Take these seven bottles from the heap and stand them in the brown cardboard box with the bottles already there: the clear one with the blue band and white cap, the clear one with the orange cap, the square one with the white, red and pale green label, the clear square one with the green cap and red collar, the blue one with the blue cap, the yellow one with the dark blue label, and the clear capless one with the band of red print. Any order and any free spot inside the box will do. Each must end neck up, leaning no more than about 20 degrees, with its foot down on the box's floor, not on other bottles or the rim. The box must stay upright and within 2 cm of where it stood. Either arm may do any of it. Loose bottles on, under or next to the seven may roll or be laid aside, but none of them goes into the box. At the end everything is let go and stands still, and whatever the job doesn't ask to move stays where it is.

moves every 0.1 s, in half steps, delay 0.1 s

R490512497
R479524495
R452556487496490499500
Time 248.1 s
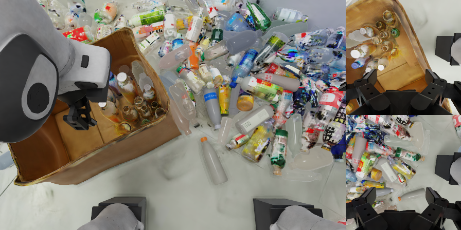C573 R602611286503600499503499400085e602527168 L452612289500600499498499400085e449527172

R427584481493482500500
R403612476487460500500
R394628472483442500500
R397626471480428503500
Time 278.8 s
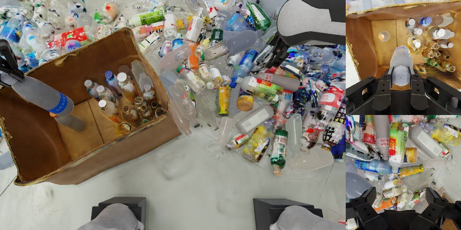C573 R582646343494600500466498406085e594527239 L406601300505600500593495538025e449520192

R562644494498522489500 L449664428506494509490
R544650495499518494500 L466678448505498506490
R524652498500514497500 L487686468505500504490
R508652499500512500500 L496692482
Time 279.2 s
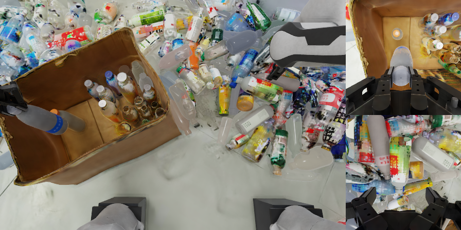C573 R592666342501600500458500409085e592532249 L396623290500600502591499542025e450521191

R499636502499508502500 L500694490
R495620504 L499696494
R496588509 L500688497
R497564515 L501682498
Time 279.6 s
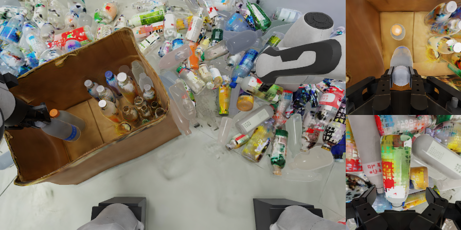C573 R592687340502600499456500410085e590541259 L396650289499600503591500541025e445519205

R497534515 L503654502
R497516515 L502630501
R496504512 L500594503
R496500509 L498564506
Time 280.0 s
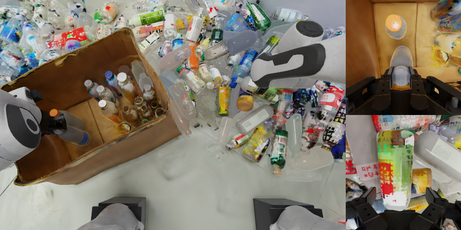C573 R592693341502600499456500410085e589545264 L396674287500600502591499541025e437522227

R497500508 L500544510
R496500505 L502534511
R498500506 L503524510
L502516507
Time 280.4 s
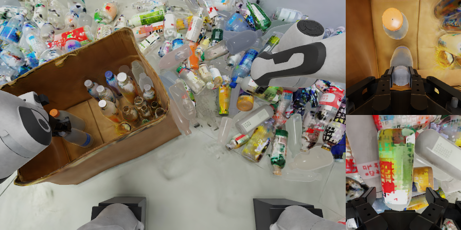C573 R592693342501600499455500411085e589546264 L396680288500600502591500541025e435525235

L499508504
L499502504
hold
hold
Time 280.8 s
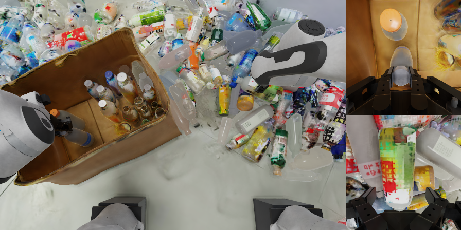C573 R592693342500600500454500411085e590546264 L396681289499600502591500541025e435526237

hold
L502502497
L502502497
L504502495
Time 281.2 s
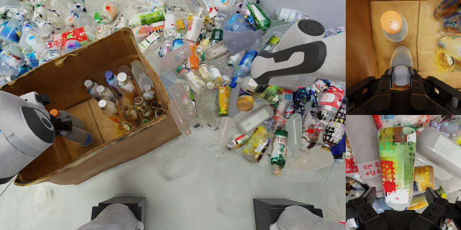C573 R592693342500600499454500411085e590546264 L396681289499600503591499541025e435526237

R500514500 L504502495499502502527
R499528502 L504502495499502502527
R498544503 L504502495499502502527
R499556504 L504500495499502502519
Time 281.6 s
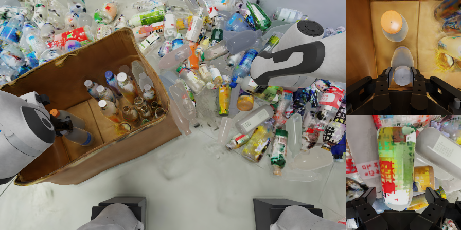C573 R592694342500600499454499411085e589547265 L396681289499600503591500541038e435526237

R498556503 L504498498500502500510
R497552500 L503498500
R497546500 L503486500
R497540500 L503476500
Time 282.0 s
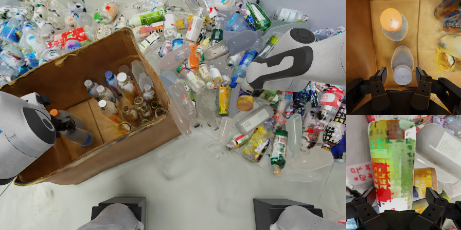C573 R591703341500600498454498411085e589552269 L396682289499600503591500541052e435526237

R499538502 L503454500
R499536502 L501432498
R499528504 L504402495
R502518507 L506380495500494497500
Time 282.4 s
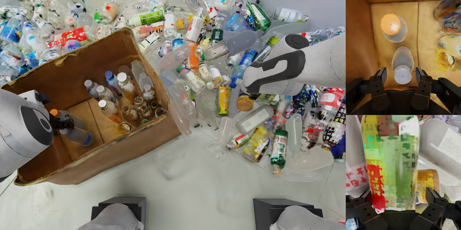C573 R590708340500600497454498411085e589555271 L395677290498600503592501538052e437524231

R504510511506500499460 L512360494500494497500
R506504512506500499460 L518348496501494498500
R506502512506500499460 L526344502502494497500
R504502508503500500460 L529344504502494497500
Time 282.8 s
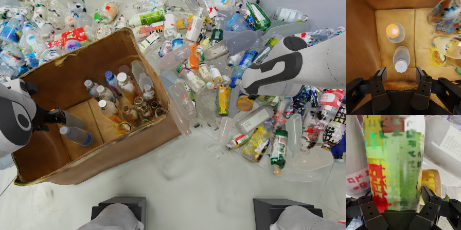C573 R590709340500600498454499411068e588556272 L396661291498600503592501539052e440520217

R502502504503500500460 L541350515499498492500
R502502501502500501460 L549358524498502489500
R500486500500500500460 L561368535497506478500
R500468500500500500460 L573378546498508469500
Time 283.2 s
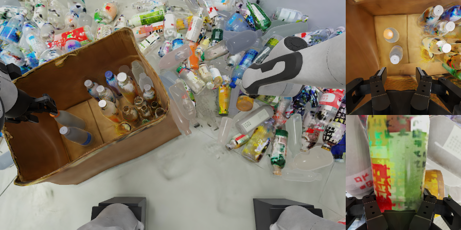C573 R591709341500600499454500411059e589556272 L401641294501600503593497537052e445519200

R498430499 L582392553498514459500
R498394499 L584404557497518453500
R499346494 L586416561500520450500
R502312484 L584428567501520448500
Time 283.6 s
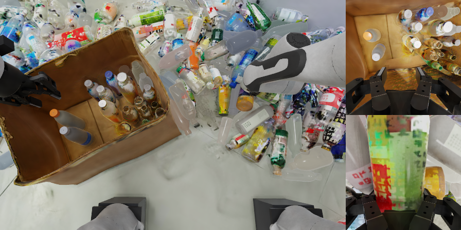C573 R591704344499600501454501411059e589553270 L413626301518598503593482531052e445519198

R493292472497496498490 L585440573501520448500
R483284463495494496490 L586448576501522448500
R458294456494490498490 L588452580502522447500
R436306455494488498490 L588452583504522448500
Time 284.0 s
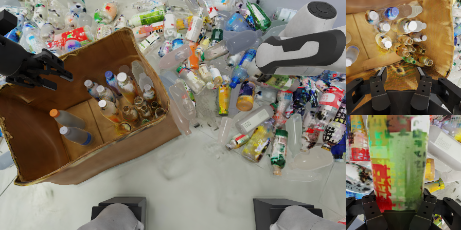C573 R589677347499600502457501410059e591539257 L426617311541591502589459522052e443519205

R410326456496486502490 L587452584505520446500
R393346460495484506490 L587450584506520448500
R373368466497482515490 L587448584509520447500
R360386474498480523490 L587448584511520448500
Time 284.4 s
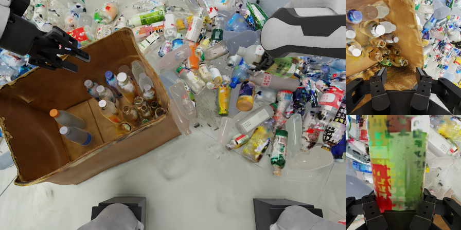C573 R575652346494600502466500406059e592529244 L440612322562578500578438513052e442520217

R347404479499480532490 L590446587512518450500
R341416482499478534490 L591444589511516451500
R337424484500478537490 L591444589511514458500
R336426486501476538490 L589444585509514464500
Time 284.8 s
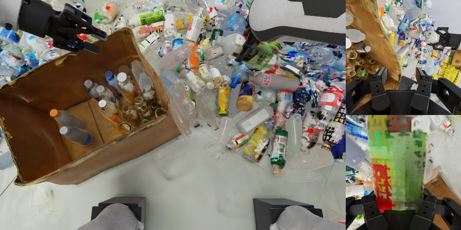C573 R551638346478597504476498403059e591527239 L454606333579562499562422504052e442522229

R334426486504476538490 L580448577506510475500
R334426489504476538490 L570450567506508482500
R332430492504480535490 L552456551505506486500
R329434496505482534490 L539460539503504490500
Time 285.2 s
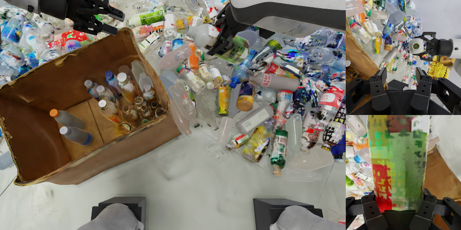C573 R522626345455589504488499401059e588527239 L467602344584553498553415498052e444525238

R342442498502486524490 L524466525500504490500
R356448500501490518490 L514470515499502492500
R389460502500494510490 L507472510498502493500
R413470503 L507474508498500493500
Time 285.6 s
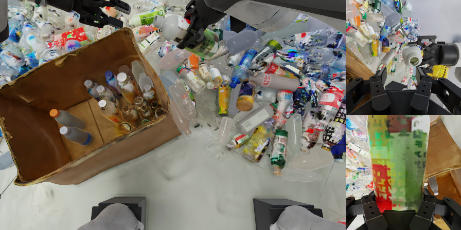C573 R502618345446584504495501400059e585529241 L469601346585553497553415497052e444526239

R449484502 L508474506498502493500
R473492500 L508474506498502493500
R490496497 L505478506498500493500
R494498495 L502486504
